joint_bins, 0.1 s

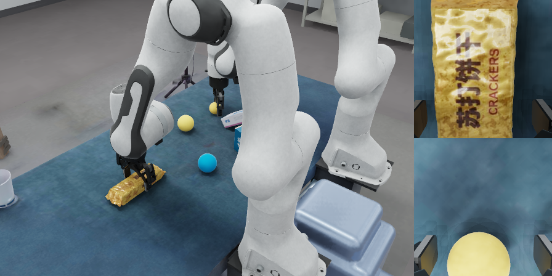R joints -2 22 4 -134 -4 157 96, 513 -223 24, 1 0 -100, -70 71 0, 77. L joints 2 15 1 -147 -2 163 50, 444 279 25, 1 0 -100, -100 0 -1, 85. Camera -287 849 836, 51 -63 -58, -78 -62 0

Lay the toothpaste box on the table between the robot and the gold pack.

127 127 129 128 128 127 128 231 128 127 128 128 128 127 128 255
